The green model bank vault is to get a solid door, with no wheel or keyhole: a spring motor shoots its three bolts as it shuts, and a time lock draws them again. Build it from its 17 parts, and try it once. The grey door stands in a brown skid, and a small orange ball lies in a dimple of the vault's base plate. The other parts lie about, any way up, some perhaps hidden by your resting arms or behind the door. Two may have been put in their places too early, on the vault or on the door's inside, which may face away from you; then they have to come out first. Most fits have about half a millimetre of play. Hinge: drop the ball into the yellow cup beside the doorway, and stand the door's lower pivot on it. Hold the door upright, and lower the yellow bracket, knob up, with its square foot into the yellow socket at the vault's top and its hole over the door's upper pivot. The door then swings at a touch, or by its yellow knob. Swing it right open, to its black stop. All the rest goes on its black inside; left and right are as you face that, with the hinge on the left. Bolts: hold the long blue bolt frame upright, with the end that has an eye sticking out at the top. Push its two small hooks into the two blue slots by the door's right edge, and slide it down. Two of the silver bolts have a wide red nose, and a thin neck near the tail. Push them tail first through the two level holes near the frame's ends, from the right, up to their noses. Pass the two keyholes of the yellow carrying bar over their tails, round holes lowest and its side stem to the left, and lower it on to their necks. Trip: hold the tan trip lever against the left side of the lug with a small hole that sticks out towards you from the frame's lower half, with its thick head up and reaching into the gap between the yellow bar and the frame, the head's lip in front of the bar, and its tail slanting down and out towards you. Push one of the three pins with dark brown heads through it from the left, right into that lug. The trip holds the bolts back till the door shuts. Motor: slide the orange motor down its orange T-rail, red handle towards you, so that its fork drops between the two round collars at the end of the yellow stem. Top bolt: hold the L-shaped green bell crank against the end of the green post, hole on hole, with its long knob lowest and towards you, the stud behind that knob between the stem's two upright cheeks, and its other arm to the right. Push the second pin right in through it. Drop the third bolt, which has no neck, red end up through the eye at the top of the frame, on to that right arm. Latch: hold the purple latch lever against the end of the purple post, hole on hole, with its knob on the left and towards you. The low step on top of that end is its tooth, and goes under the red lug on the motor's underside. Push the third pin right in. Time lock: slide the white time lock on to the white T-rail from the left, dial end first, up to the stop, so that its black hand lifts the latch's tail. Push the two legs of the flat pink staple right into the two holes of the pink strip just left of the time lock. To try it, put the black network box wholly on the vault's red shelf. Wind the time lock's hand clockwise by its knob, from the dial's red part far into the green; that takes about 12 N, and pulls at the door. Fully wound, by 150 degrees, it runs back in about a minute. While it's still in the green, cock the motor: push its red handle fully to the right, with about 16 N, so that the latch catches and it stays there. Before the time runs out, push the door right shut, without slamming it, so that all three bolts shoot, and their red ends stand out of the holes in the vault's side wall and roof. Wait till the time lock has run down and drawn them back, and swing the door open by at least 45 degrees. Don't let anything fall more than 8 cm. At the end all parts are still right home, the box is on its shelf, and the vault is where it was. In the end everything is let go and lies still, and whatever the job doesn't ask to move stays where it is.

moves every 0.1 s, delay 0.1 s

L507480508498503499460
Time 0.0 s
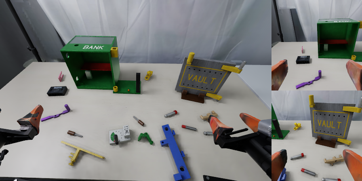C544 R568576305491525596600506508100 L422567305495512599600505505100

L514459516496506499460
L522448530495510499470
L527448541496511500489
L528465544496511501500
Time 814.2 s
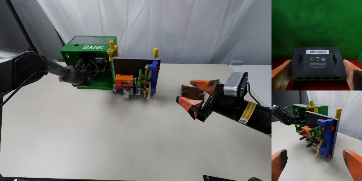C544 R541568325430517569570502571099 L449594409505524597600501495082

R496519498494499494500 L498511500
R496519498494499494500 L499511500
R496519498494498494500 L500507500
R497519498494499494500 L500503501
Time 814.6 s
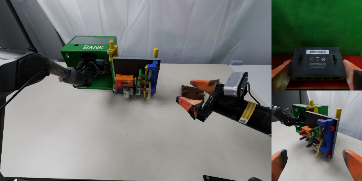C544 R541568325430517569570502571099 L448598409504526596600501495082

R497519498494499494500
R496519498494499494500
R496519498494499494500
R496519498494498494500
R497519498494499494500
R497519498494499494500
R496519498494498494500
R496519498494499494500
R496519498494499494500
R496519498494498494500
R497519498494499494500
R497519498494499494500 L500500499500501500514
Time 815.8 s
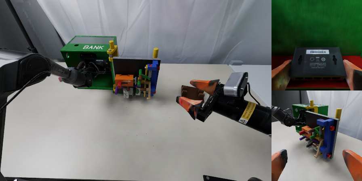C544 R541568325430517569570502571099 L448598410504526596600501495082

R496519498494499494500 L500500500500501500513
R496519498494499494500 L500500500500501500511
R496519498494498494500
R497519498494499494500 L499502499
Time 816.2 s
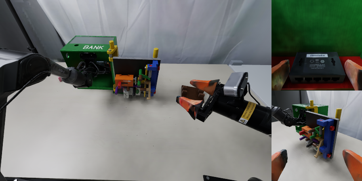C544 R541568325430517569570502571099 L449597410504525597600502495094

R497519498494499494500 L499502499
R496519498494499494500 L498502499
R496519498494499494500 L499502499
R496519498494498494500 L499502499
R497519498494499494500 L498502499
R497519498494499494500 L498502499
R496519498494499494500 L499502499
R496519498494499494500 L498502499
R496519498494498494500 L498502499
R497519498494499494500 L498502499
R497519498494499494500 L498502499
R496519498494498494500 L498502499
R496519498494499494500 L499502499
R496519498494499494500 L499502499
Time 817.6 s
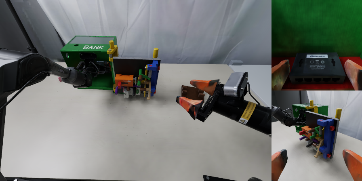C544 R541568325430517569570502571099 L448597410505525597600502495094

R496519498494498494500 L500502499
R497519498494499494500 L500502499
R496519498494499494500 L500502499
R496519498494498494500 L500503499
R496519498494498494500 L500502499
R496519498494499494500 L500502499
R496519498494499494500 L500502499
R496519498494499494500 L500502499
R497519498494499494500 L500502499
R497519498494499494500 L500502499
R497519498494499494500 L500502499
R496519498494499494500 L500502499
R496519498494499494500 L500502499
R496519498494498494500
R497519498494499494500
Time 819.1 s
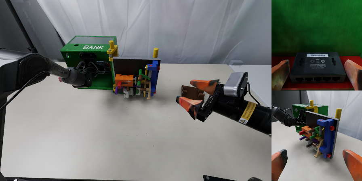C544 R541568325430517569570502571099 L448598410505525597600501495094

R497519498494499494500
R496519498494498494500
R496519498494498494500
R496519498494499494500
R496519498494499494500
R496519498494498494500 L500498491
R497519498494499494500 L500496482
R496519498494499494500 L500494470
R496519498494498494500 L500490463
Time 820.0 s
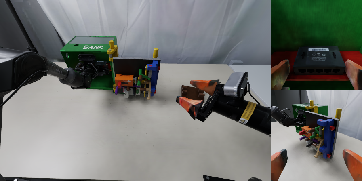C544 R541568325430517569570502571099 L447598404504528596600502495094

R496519498494498494500 L501489459503500499500
R496519498494499494500 L502490472503500499500
R496519498494499494500 L501491472503500499500
R496519498494498494500 L500492467
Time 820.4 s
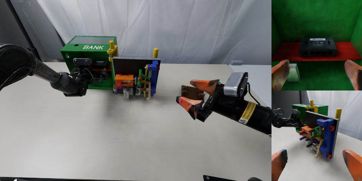C544 R541568325430517569570502571099 L447596392505528596600502494094

R497519498494499494500 L499493460
R497519498494499494500 L500493471
R496519498494499494500 L499488472503499499507
R496519498494499494500 L497484469504499498507
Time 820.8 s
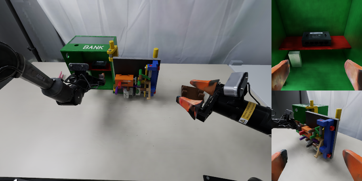C544 R541568325430517569570502571099 L447595381506528596600502493097

R496519498494498494500 L496482466504499498500
R497519498494499494500 L483469474503498497500
R497519498494499494500 L471456483503496496500
R496519498494499494500 L461470488499495496500
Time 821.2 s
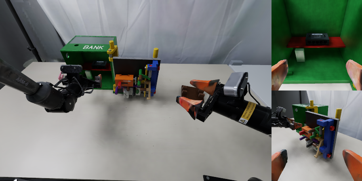C544 R541568325430517569570502571099 L443585371505525597600499495099

R496519498494499494500 L459493488495495498500
R496519498494498494500 L459512486491496500500
R497519498494499494500 L473512490493497501500
R497519498494499494500 L475516493493497500500
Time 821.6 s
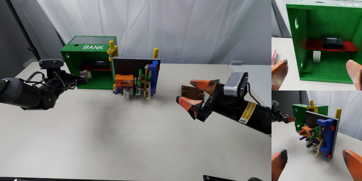C544 R541568325430517569570502571099 L429584367499530595600497501099

R496519498494499494500 L473521494493497500500
R496519498494498494500 L467526493491496500500
R496519498494498494500 L476523494492497500500
R496519498494499494500 L477527497491497500500
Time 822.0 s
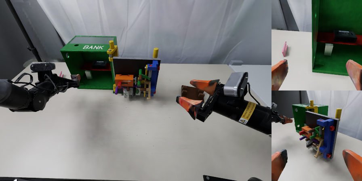C544 R541568325430517569570502571099 L420589365495537593600497506099

R496519498494499494500 L473530500491496499500
R496519498494498494500 L468534501490495499500
R497519498494499494500 L476525503493497499500
R497519498494499494500 L477522509495497499500
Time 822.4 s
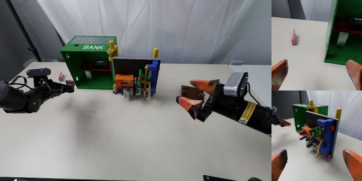C544 R541568325430517569570502571099 L411598364492546588599497511099

R496519498494499494500 L475523515495497499500
R496519498494499494500 L469526518494496499500
R496519498494498494500 L477520513495497499500
R497519498494499494500 L478516518497498500500
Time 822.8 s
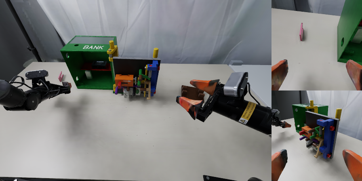C544 R541568325430517569570502571099 L403605369489551585599497515099

R497519498494499494500 L477514525499498501500
R496519498494498494500 L474514530
R496519498494499494500 L479512523
R496519498494499494500 L484508521499499501500
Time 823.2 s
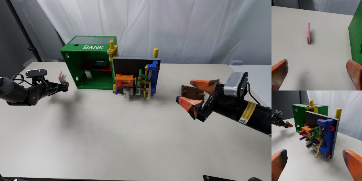C544 R541568325430517569570502571099 L396609377487551585599498516099

R496519498494498494500 L487505520500499501500
R497519498494499494500 L489503519
R497519498494499494500 L490503516501499501500
R496519498494498494500 L491503514
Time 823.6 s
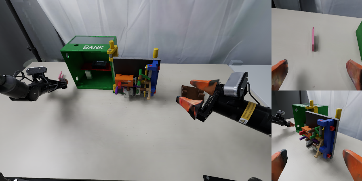C544 R541568325430517569570502571099 L393609382486550585599499517099

R496519498494499494500 L492503512
R496519498494499494500 L493503510
R496519498494498494500 L494504509500499500500
R497519498494499494500 L494504509
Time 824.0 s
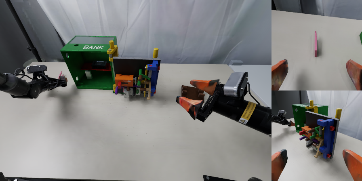C544 R541568325430517569570502571099 L390609386485550586599499517099

R496519498494499494500 L494503509501499501500
R496519498494499494500 L495503507
R496519498494499494500 L497503504
R497519498494499494500 L497502503
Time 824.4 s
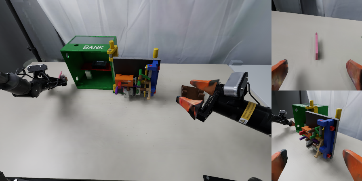C544 R541568325430517569570502571099 L390610388485549586598499517099

R497519498494499494500 L497502502
R498517499494499495500 L497501502
R498516499495499495500 L497502502
R498516499495499495500 L497502502
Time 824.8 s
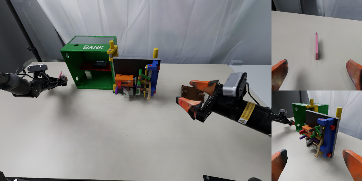C544 R541569325430518569570502571099 L390610388485549586598499517099

R499516499495499495500 L497501502
R499516499495499495500 L497501502
R498516499495499495500 L497501502
R498516499495499495500 L497502502
R498516499495499495500 L497502502
R499516499495500495500 L498501502
R499516499495500495500 L498500502
R499516499495499495500 L498500502
R499516499495499495500 L498500502
R499516499495499495500 L498500502
R498515499495499495500 L498500502
R498515499495499496500 L498500501
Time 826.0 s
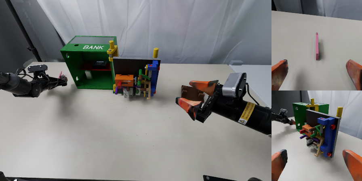C544 R541569324430518569570502571099 L389610388485549586598500518099

R498515499495499496500 L499501500
R498515499495499496500
R498515499495499496500
R498515499495499496500
R498515499495499495500 L500505509500500499460
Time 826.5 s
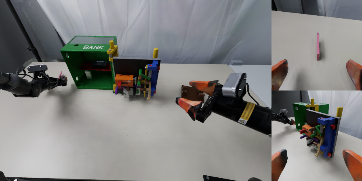C544 R541569324430518569570502571099 L389610388484549586598500518099

R498515499495499496500 L500509517500501499460
R499513500496500496500 L501507515500501499460
R499512500496500497500 L501509513500501499460
R500512500496500497500 L501510512499500499469
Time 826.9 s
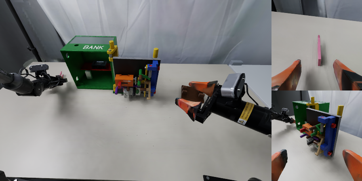C544 R541570324429520568570502572099 L387612393484548586598499518037

R500511500496500497500 L501510513499501499486
R500511500496500497500 L503507509
R500511500497500497500 L503506508
R500511500497500497500 L504506507
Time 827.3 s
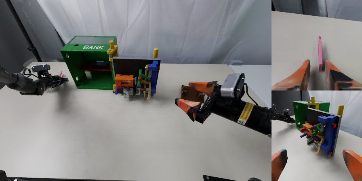C544 R541570324429520568570502572099 L387614396484548586598499519023

R500511500496500497500 L503507507
R500511500496500497500 L504507507
R500511500496500497500 L504506507
R500511500497500497500 L504506508
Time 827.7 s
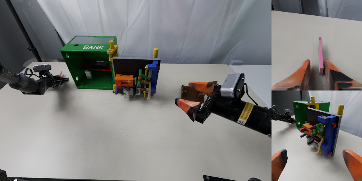C544 R541570324429520568570502572099 L386616398484548586598499519023

R500511500497500497500 L504504505
R500511500497500497500 L504503503
R499510500496500497500 L505502501
R499510499497500497500 L505502500
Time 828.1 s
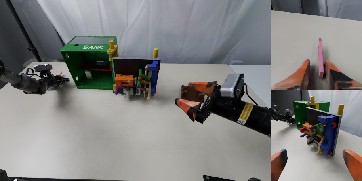C544 R541570324429520568570502572099 L386617400484548586598499518023

R500510500497500497500 L505502500
R500510500497500497500 L505502500
R500510500497500497500 L505502500
R500510500497500497500 L505502500
R500510500497500497500 L505502500
R500510500497500497500 L504502500
R500510500497500497500 L502501500
R500508500497500498500
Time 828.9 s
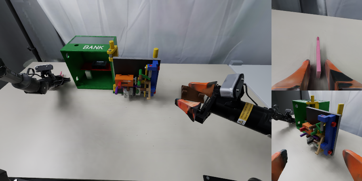C544 R541571325430521568570502571099 L387617400485549586598499518023

R499506499
R499504499
R499503499
R500502499
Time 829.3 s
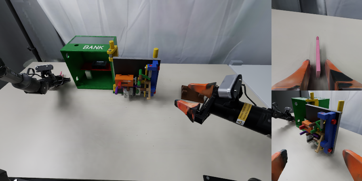C544 R541572324430523568570503571099 L387617400485549586598499518023

R500502499
R499502499
R499502499
R499502499
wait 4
L500500500501500500478
L500500500501500499478
L500500500501500500492
hold
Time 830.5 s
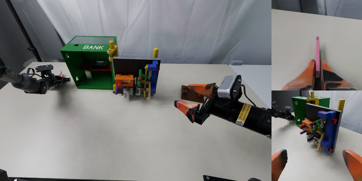C544 R541573324430523568570503571099 L387617400485549586598498518005

hold
hold
hold
hold
hold
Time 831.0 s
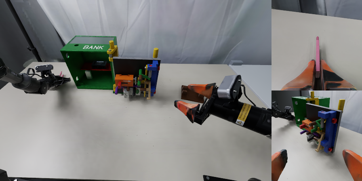C544 R541573324430523568570503571099 L387617400486549586598498518005

hold
hold
hold
L496479497499497499496
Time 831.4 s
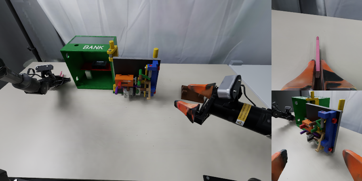C544 R541573324430523568570503571099 L387617400486548586599499517005

L491458495498495498496
L485442487496490495496
L481435481495485492496
L481440470492483489496
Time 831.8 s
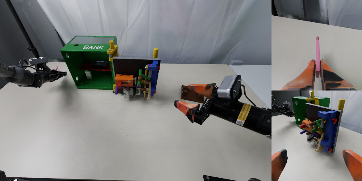C544 R541573324430523568570503571099 L385604399482550585597497523005

L484447463490481487496
L499453463493484484496
L515456466497489485496
L531455480505496487496
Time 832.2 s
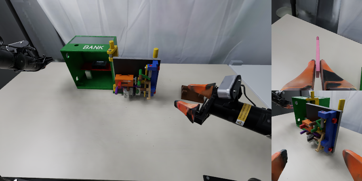C544 R541573324430523568570503571099 L382583387473559576589485543005

L544452492512501491496
L547464495514504494496
L545475493515505497496
L531499487509503499496
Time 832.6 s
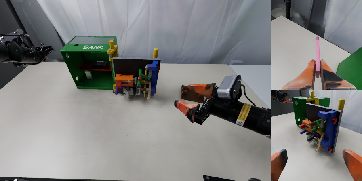C544 R541573324430523568570503571099 L395573385479552583589474538005

L520517483503502500496
L512528480499501502496
L507520486
L516513486
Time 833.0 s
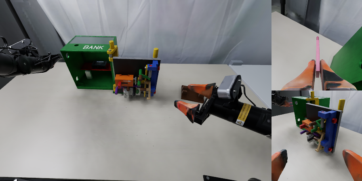C544 R541573324430523568570503571099 L402581378481550584590474536005

L525509484502502500496
L533511480502502499496
L524506485
L521506482501501499496
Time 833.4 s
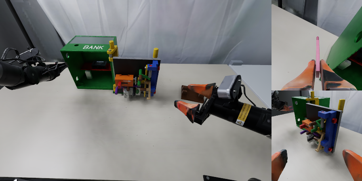C544 R541573324430523568570503571099 L410585373483550585590473534005

L521508478
L524512472500500500496
L519508479
L523500483501502501496
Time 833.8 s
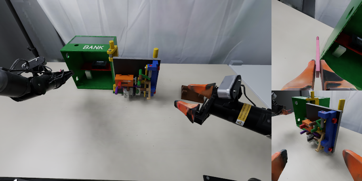C544 R541573324430523568570503571099 L418590364484551584590473534005

L531494486502504501496
L536493485502506501496
L539491486502507500496
L540489488503508499496
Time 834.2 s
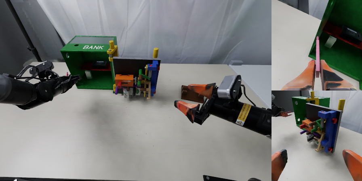C544 R541573324430523568570503571099 L427589360487550586592474529005

L542487489503509498496
L530489493502506498496
L529489491502506498496
L533490487502508498496
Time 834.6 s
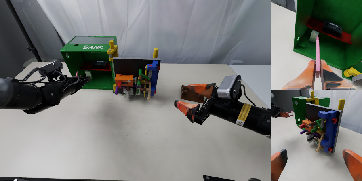C544 R541573324430523568570503571099 L439586357496548588594472520005

L540489484502509498496
L530492488501507499496
L529491487501507498496
L531491483501508497496
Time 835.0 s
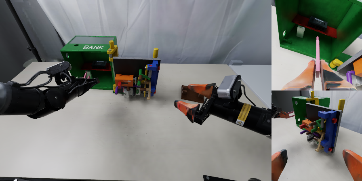C544 R541573324430523568570503571099 L450584353504547588595470511005

L538490479501510497496
L528493484500507498496
L527498483498507499496
L530504479497508499496
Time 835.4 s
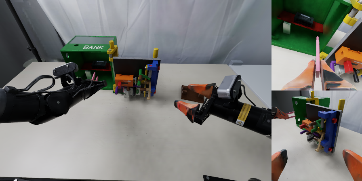C544 R541573324430523568570503571099 L461581347513546588595468502005

L535506476496510498496
L534516475493509499496
L530523477491508501496
L528531477489507502496
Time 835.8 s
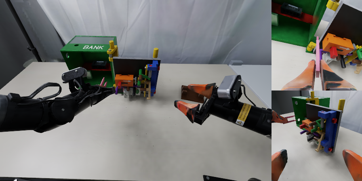C544 R541573324430523568570503571099 L470584340521549585594467495005

L520526483490505502496
L521528485492505504496
L524530485493504506496
L526532485494504507496
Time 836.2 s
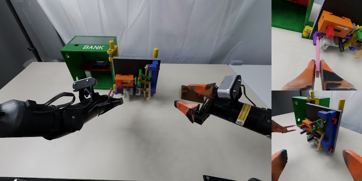C544 R541573324430523568570503571099 L478595334523559577596472493005

L523527496500501511496
L520523506506499515496
L515512514512497515496
L510503517515495513496
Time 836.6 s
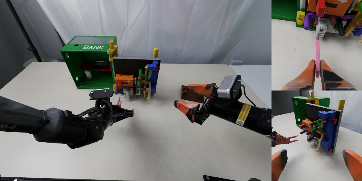C544 R541573324430523568570503571099 L484604334514560579599487492005

L504502516512495509496
L501505514508497507496
L499508510504498505496
L499508508502499504496
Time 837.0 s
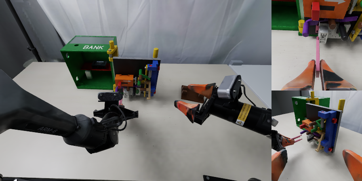C544 R541573324430523568570503571099 L485605338505552585600497495005

L500506508501499503496
L501504509
L502503510
L503503510
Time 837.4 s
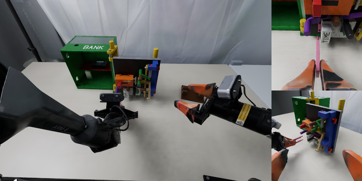C544 R541573324430523568570503571099 L483608340502551586600501497005

L504502509
L504501506
L504500504
L504500503
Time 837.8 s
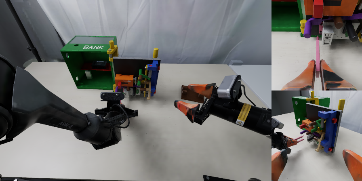C544 R541573324430523568570503571099 L483608342501551586600501497005

L504500502
L504500502
L504500502
L504500502
L504500501
L504500501
L504500501
L504500501
L504500501
L504501501
L503501501
hold
